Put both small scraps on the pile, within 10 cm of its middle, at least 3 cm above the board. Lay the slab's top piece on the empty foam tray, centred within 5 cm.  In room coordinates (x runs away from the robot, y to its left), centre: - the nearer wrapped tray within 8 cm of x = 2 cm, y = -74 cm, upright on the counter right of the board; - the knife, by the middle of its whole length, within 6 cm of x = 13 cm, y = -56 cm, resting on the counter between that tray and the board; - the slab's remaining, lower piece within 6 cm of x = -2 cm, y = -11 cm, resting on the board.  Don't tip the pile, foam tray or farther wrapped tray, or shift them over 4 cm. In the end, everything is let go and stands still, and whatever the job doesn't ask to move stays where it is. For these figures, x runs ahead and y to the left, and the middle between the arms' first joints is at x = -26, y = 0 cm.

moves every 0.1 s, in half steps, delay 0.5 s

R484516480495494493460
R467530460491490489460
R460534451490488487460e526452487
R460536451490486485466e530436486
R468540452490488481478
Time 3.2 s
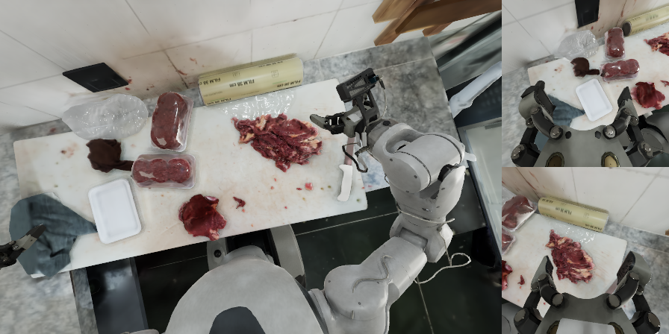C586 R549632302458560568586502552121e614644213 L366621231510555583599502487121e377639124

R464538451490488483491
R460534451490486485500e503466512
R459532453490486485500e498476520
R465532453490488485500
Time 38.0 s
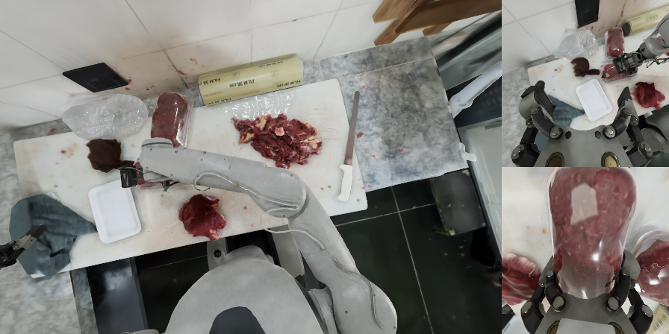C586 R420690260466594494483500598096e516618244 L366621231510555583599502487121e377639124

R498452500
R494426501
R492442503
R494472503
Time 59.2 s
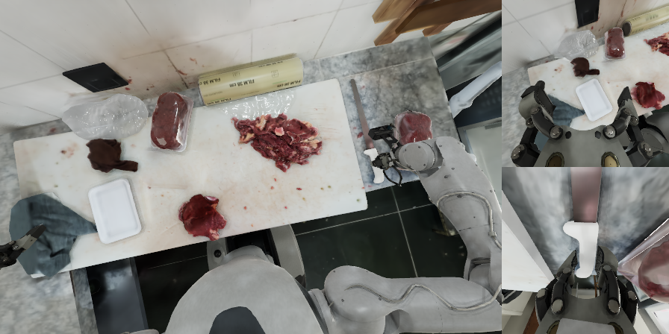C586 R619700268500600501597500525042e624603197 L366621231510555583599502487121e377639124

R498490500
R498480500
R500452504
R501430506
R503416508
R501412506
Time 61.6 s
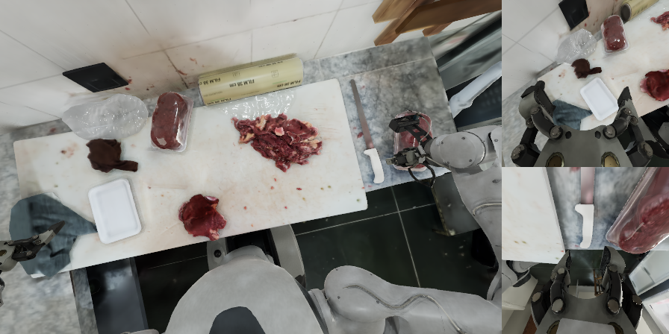C586 R619673268500600501597500525054e621591192 L377620235508560579593525472121e374634126

L566532508491528523500
L566534506491530521500
L564538502490530519500
L561540499490528519500
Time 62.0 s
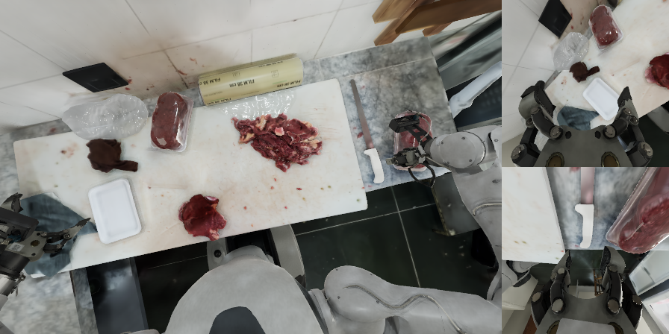C586 R619673268500600501597500525054e621591192 L390624239510565575579541454121e371628129

L561540497490530517500
L561542493490530515500
L558544491490528515500
L558546489488528515500
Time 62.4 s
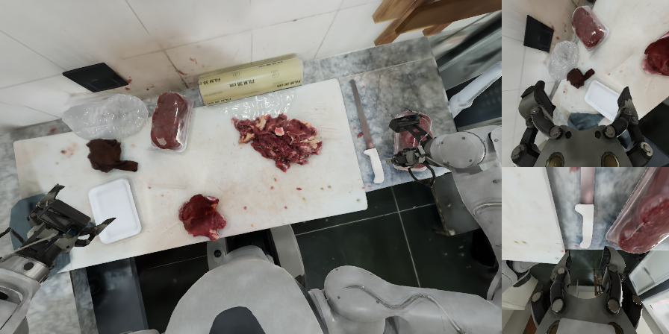C586 R619673268500600501597500525054e621591192 L403630240514571569560549437121e369621133

L556546489488528513500
L556548487488530513500
L555548482486530512500
L553550480487528510500
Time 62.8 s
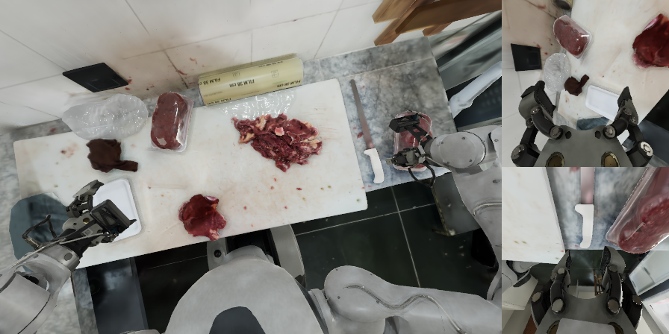C586 R619673268500600501597500525054e621591192 L416637240519577561539551424121e367614137

L549550478487528510500
L549550476485528510500
L548550474487528508500
L546552471487528508500
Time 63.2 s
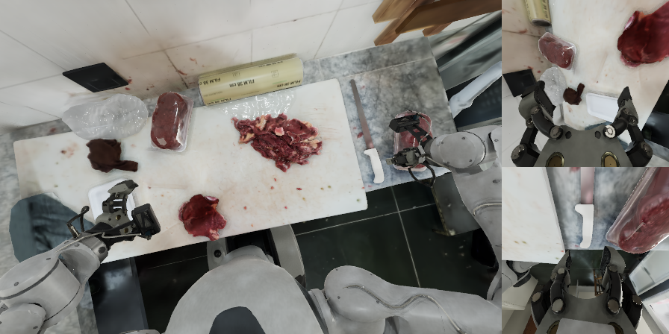C586 R619673268500600501597500525054e621591192 L427646238523583551518548414121e366605144

L546552469485528508500
L544552469483528508500
L542550469483528508500
L542548467485528508500
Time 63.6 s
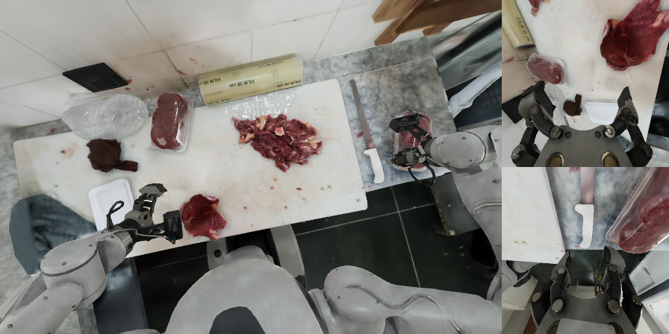C586 R619673268500600501597500525054e621591192 L438655234526589538497541409121e367596153

L541548465485528506500
L539550464483528506500
L537550462483528506500
L537548460483528506500
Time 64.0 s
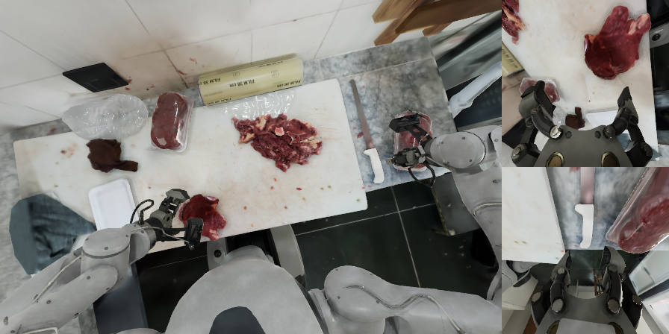C586 R619673268500600501597500525054e621591192 L447665228528593523476530408121e370589165

L521528476490516503500
L519526480492514503500
L521530476490516503500e533490544
L521530472488518503500e537488547
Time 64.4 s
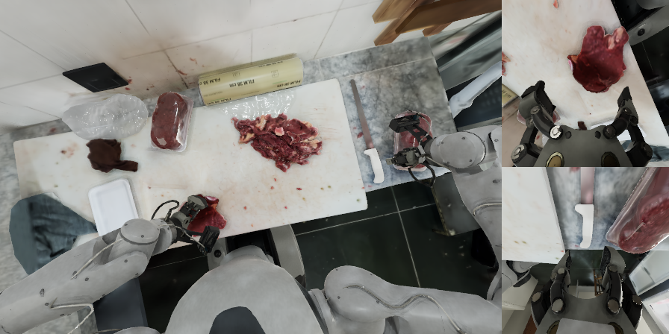C586 R619673268500600501597500525054e621591192 L455675221526596508457519412121e375586179

L508518487496510503500
L507514489496508503500
L508516485494508503500
L510516485494508501500
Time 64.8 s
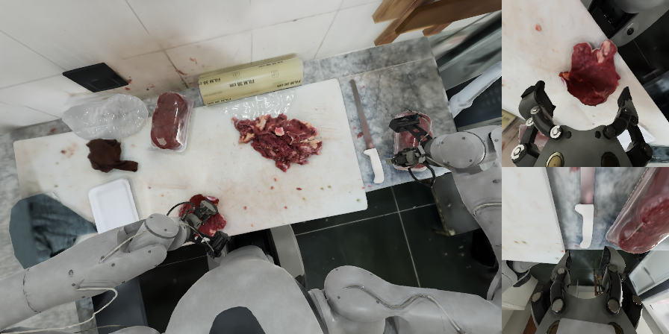C586 R619673268500600501597500525054e621591192 L461682215524597496445511417121e380586189

L509512489496508502500
L507510491496506502500e522484515
L505508493496506500500e523480513
L500508496
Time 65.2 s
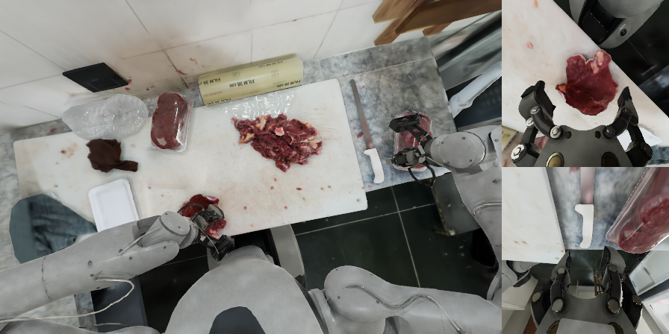C586 R619673268500600501597500525054e621591192 L463686212522597490438505422121e385585196

L502508496498504502500
L503508494498504502500
L503506494
L502504496e515486506
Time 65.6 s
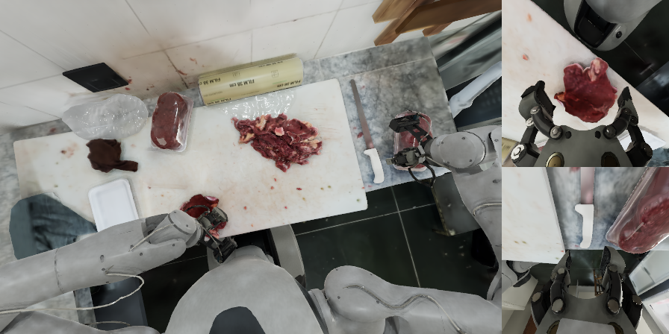C586 R619673268500600501597500525054e621591192 L465688209521597485434502425121e388584199

Le514486504
L496500502
hold
hold
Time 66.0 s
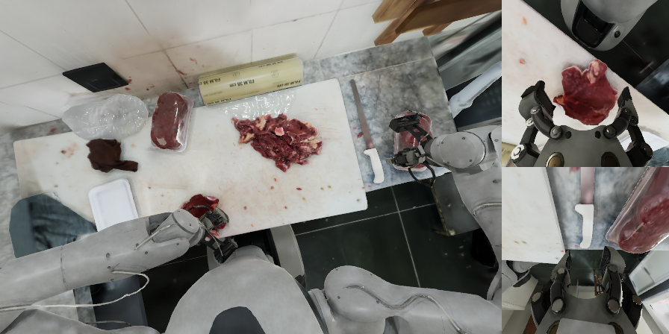C586 R619673268500600501597500525055e621591192 L465689208520597483433501426121e391583201

hold
hold
L500504498498502500500
L502508496
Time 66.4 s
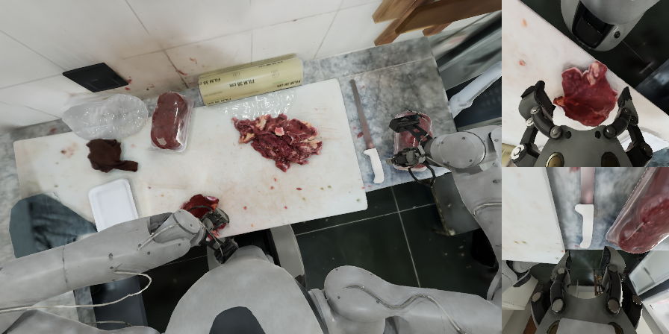C586 R619673268500600501597500525055e621591192 L466690208520597483432501426121e392582202

L505510495
L505512495e519490510
L505512495e521488511
L502510498
L504508497
L505510495
L503512492
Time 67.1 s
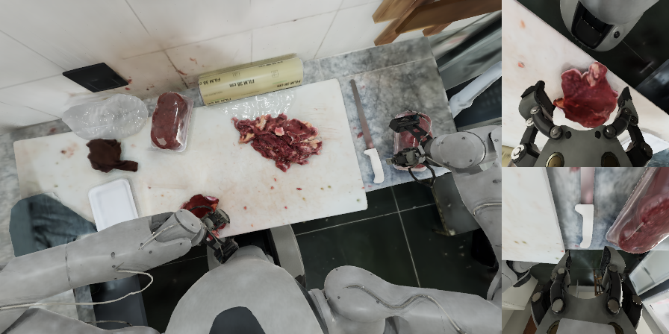C586 R619673268500600501597500525055e621591192 L466691208520596482432501427121e393582202

L503510494
L503508494e515496510
L502510496e515496510
L500512498
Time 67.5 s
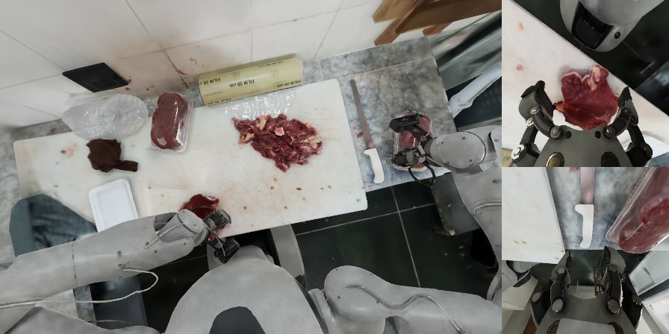C586 R619673268500600501597500525055e621591192 L467693207520597483432501427121e396581204

L502512498
L502512496
L502512496
L502512496
